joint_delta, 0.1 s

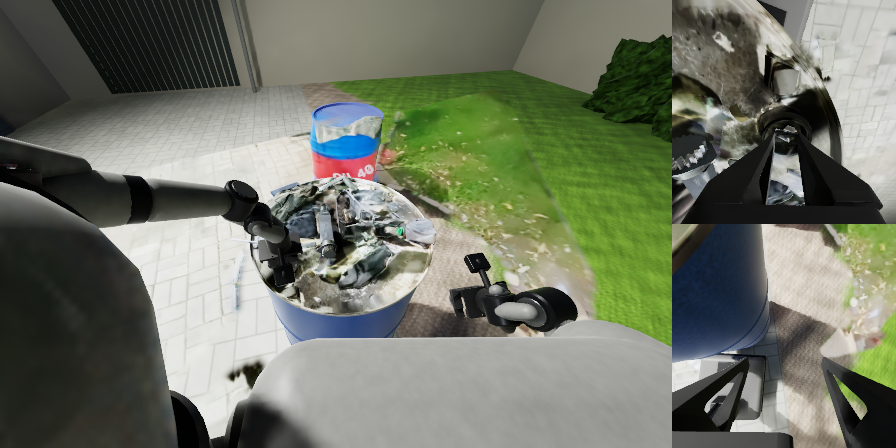R joints 44 48 26 -149 50 64 19, 347 -296 -17, 52 -8 -85, 8 -99 15, 89. L joints -67 52 -87 -93 -38 -31 -50, 413 198 34, -2 0 -100, -28 96 1, 28. Torso joints 701. Base. Camera 66 60 556, 70 0 -72, -1 -100 0

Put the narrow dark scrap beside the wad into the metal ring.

L501499502512485492508501 B500500500
